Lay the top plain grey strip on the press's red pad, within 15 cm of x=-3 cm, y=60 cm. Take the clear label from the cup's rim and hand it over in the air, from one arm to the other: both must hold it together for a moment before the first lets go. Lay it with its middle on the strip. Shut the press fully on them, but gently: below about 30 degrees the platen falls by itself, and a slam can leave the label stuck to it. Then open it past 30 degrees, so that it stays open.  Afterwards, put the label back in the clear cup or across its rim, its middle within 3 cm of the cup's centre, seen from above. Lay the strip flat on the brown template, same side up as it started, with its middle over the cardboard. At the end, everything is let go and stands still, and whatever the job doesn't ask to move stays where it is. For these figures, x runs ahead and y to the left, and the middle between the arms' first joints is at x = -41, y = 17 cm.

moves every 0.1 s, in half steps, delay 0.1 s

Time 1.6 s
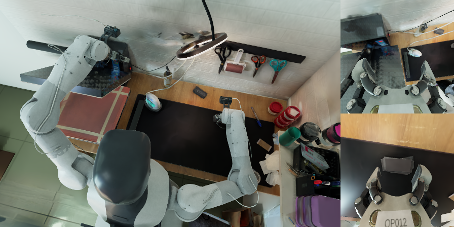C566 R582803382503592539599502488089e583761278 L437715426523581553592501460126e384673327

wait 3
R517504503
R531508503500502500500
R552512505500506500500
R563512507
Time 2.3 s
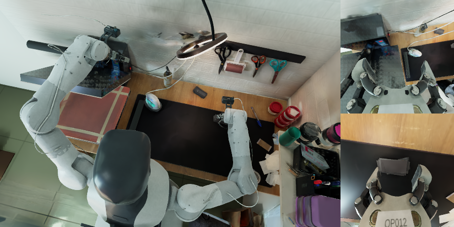C566 R588804382504592539599502487089e583761278 L437715426523581553592501460126e384673327

R546516504500504500500e503484503
R523516503e504484499
R510512498
R506504499
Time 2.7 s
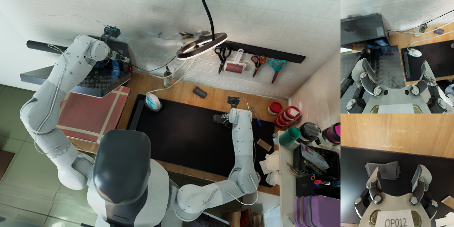C566 R594807383504592539599502485089e583759278 L437715426523581553592501460126e384673327

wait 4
R500502500
hold
R500504498
R500504498
R500504498e504486499
R498504500e504484499
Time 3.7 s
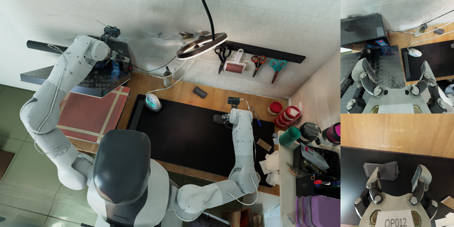C566 R594808383504592539599502485089e584759278 L437715426523581553592501460126e384673327

hold
hold
R500500500
hold
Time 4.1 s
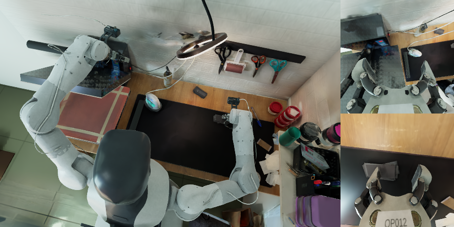C566 R595808383504592539599502485089e584758278 L437715426523581553592501460126e384673327

hold
hold
hold
hold
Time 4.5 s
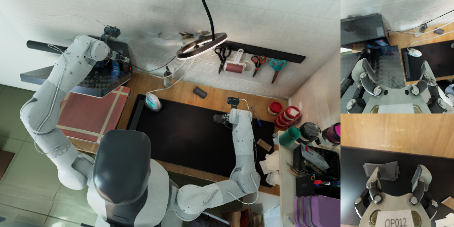C566 R595808383504592539599502485089e584757278 L437715426523581553592501460126e384673327

R500502500
R501502496
R500502492
R498502490
R496502491
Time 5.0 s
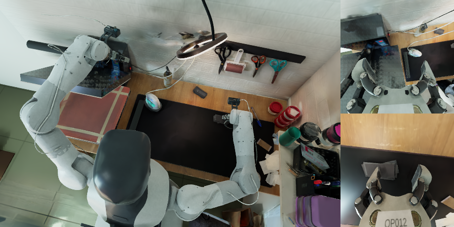C566 R595808382505592539599502485089e585757277 L437715426523581553592501460126e384673327

R496502489
R497502488e506486489
R497502495e505486493
hold
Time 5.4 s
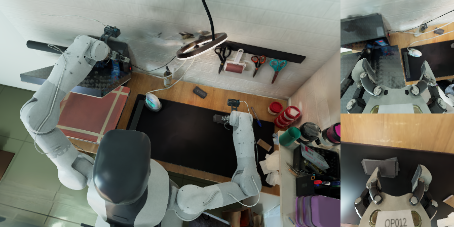C566 R594808380504592539599502485089e585756275 L437715426523581553592501460126e384673327

R491488498
R485478497
R457480491
R435490485
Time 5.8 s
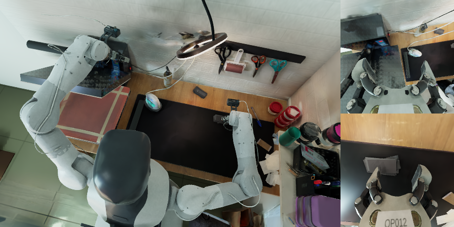C566 R592806379505592539599502484089e586755274 L437715426523581553592501460126e384673327

R440498486
R457502489
R480502494
R491502498
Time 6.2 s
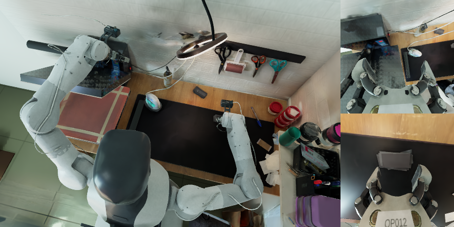C566 R583805377504592539599502485089e586755272 L437715426523581553592501460126e384673327

hold
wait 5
R514500507
R530502516
R553500526500498498500
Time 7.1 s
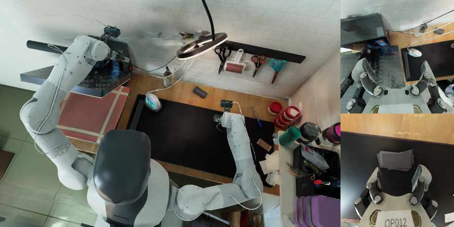C566 R584806378504592539599502485089e586755273 L437715426523581553592501460126e384673327

R566500531
R550506522
R527514513
R508510507
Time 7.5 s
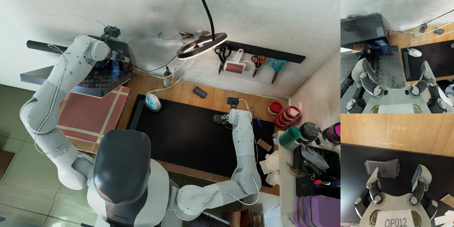C566 R594807382505592539599501486089e585755277 L437715426523581553592501460126e384673327

R502506502
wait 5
R500502500
hold
R500502500
R500502500
hold
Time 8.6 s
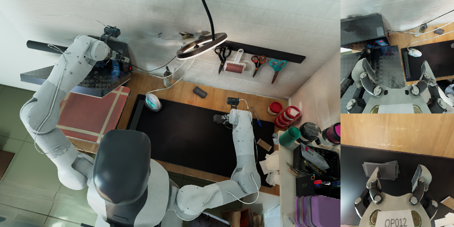C566 R594808383505592539599501486089e585755278 L437715426523581553592501460126e384673327

R500504500
hold
R500504500e504488499
R500500500
R500500500
hold
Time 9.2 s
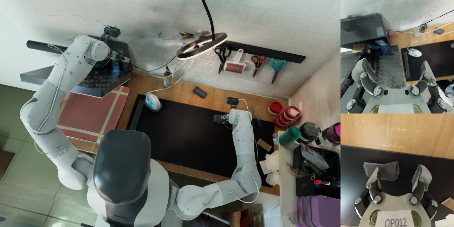C566 R594808383504592539599501487089e585754278 L437715426523581553592501460126e384673327

hold
hold
R500500500500500502500
hold
R499500496
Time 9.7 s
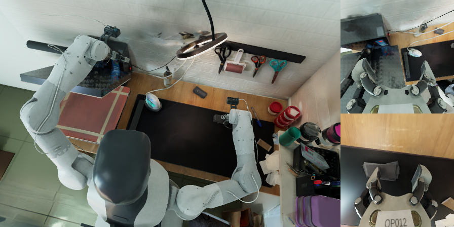C566 R594809383504592539599501486089e585754278 L437715426523581553592501460126e384673327

R498500492
R500500490
R499500488
R499500488
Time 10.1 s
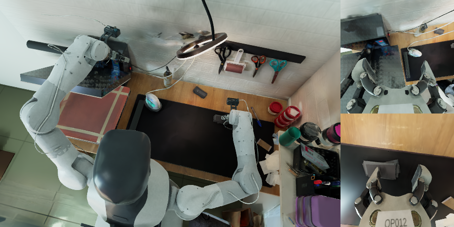C566 R594808382504592539599501487089e585754276 L437715426523581553592501460126e384673327

R500502490
R499500494
hold
R493490495
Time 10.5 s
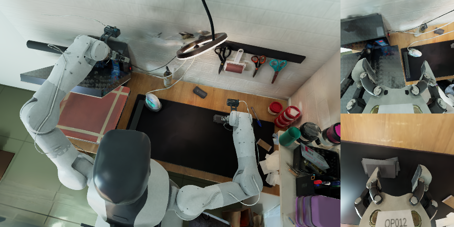C566 R594808380504592539599501487089e586754275 L437715426523581553592501460126e384673327

R487478495
R461480490
R441486484
R443496484
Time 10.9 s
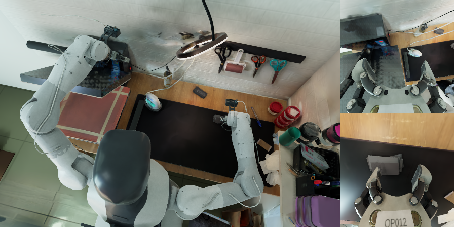C566 R587806378504592539599501486089e586753273 L437715426523581553592501460126e384673327

R461498488
R482498494e503490493
R493498497e503488495
R502496500
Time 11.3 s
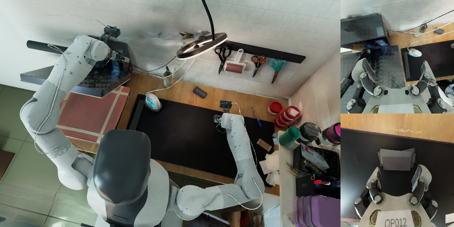C566 R582806376504592539599502487089e587752271 L437715426523581553592501460126e384673327

hold
hold
hold
R498506500
R494514499
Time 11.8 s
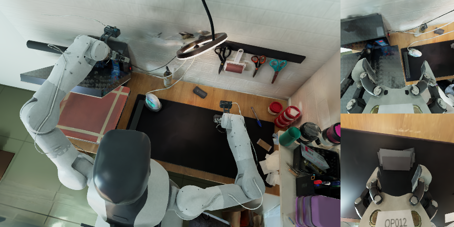C566 R582806377504592539599502487089e587752271 L437715426523581553592501460126e384673327

R493520497
R495520497
R500512498500502500484
R500506498500502500484
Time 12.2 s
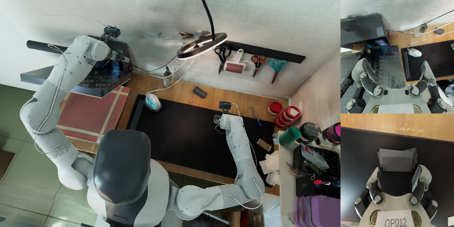C566 R582809376504592540599502486086e587752271 L437715426523581553592501460126e384673327

R500502498498500500489
hold
hold
hold
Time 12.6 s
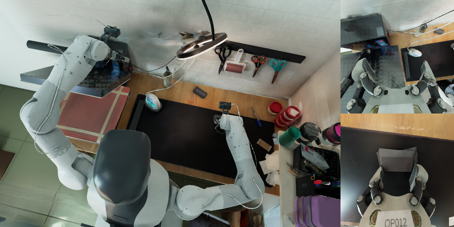C566 R582809376504592539599502486074e587753271 L437715426523581553592501460126e384673327

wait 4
R500492500500504500500
R502484500500510500500
R508486500498526502500
R513492503497538503500
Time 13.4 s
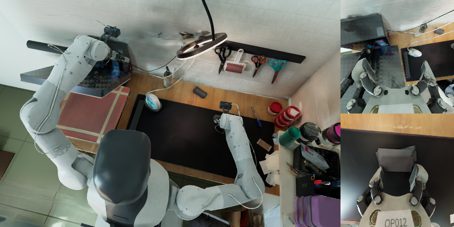C566 R582808376506593537598502479074e587752272 L437715426523581553592501460126e384673327

R515494503497544503500
R515494503497544503500
R517498503496544501500
R517498503496544501500
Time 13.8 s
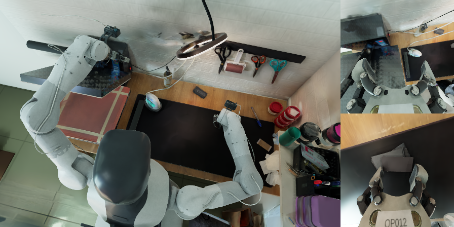C566 R586807375516594530584502446074e586752277 L437715426523581553592501460126e384673327

R511502502497532503500
R507506503498518500500
R504506501500508500512
R502502500500502500512e502490500
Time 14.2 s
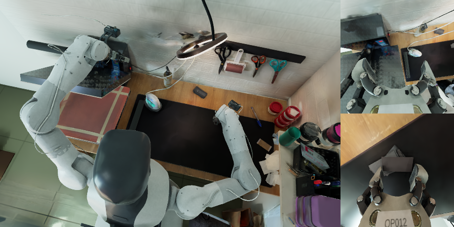C566 R588808375520595525575502434077e584752280 L437715426523581553592501460126e384673327

R502500500500502500509e502488500
R506496499
R504496501
hold
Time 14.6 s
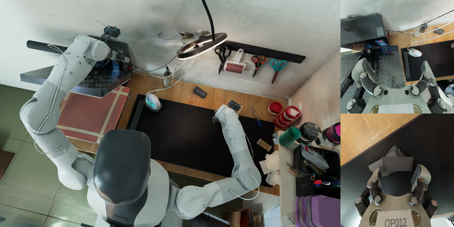C566 R588808375520595525575502434085e585751280 L437715426523581553592501460126e384673327

hold
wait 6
R500486498500498500500
R502470498500496500500
R504472501504476499496
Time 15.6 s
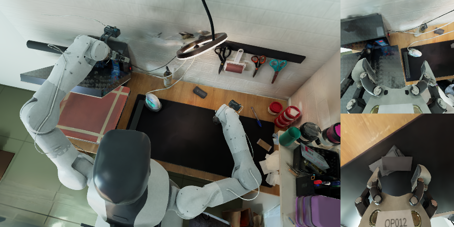C566 R588806375520595525575502434085e585750279 L437715426523581553592501460126e384673327

R504484501506456499500
R507496496506452499493
R507498496504452501495
R505500497504452501492
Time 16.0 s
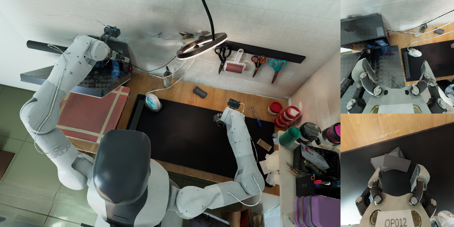C566 R589804376512594533591503459080e587749275 L437715426523581553592501460126e384673327

R510498498506452499494
R509500496504452499492
R509500496504452501495
R510500498506454501493
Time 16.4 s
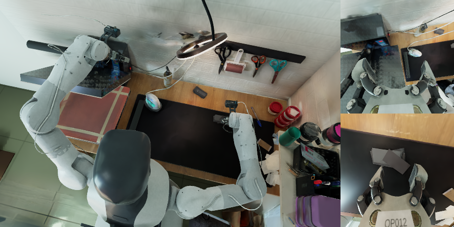C566 R589803375498592538600504495071e588749270 L437715426523581553592501460126e384673327

R512500497506454499495
R510500498504452499493
R510498498504452499495
R508496500506454501492
